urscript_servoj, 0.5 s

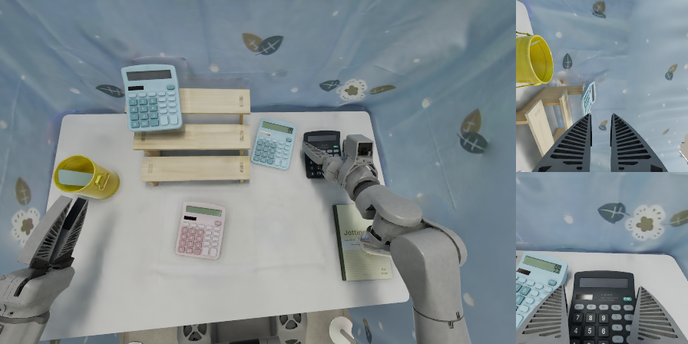R joints -47 -17 -2 -102 25 -56 -11, 643 -274 53, 74 1 -68, 0 -100 0, 119. L joints 87 21 -23 -102 -105 35 -27, 469 304 229, 93 -36 9, -10 -1 99, 33. Camera 393 -4 663, 27 -9 -96, -7 -99 8
servoj([-0.8244, -0.2905, -0.0403, -1.7821, 0.4343, -0.9766, -0.1861]) # right
rq_move(2) # right
servoj([1.5175, 0.3598, -0.3991, -1.7852, -1.8412, 0.6185, -0.4744]) # left
rq_move(184) # left

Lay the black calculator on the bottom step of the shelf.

servoj([-0.7529, -0.2897, -0.0800, -1.6273, 0.4059, -0.8801, -0.1593]) # right
rq_move(0) # right
rq_move(183) # left
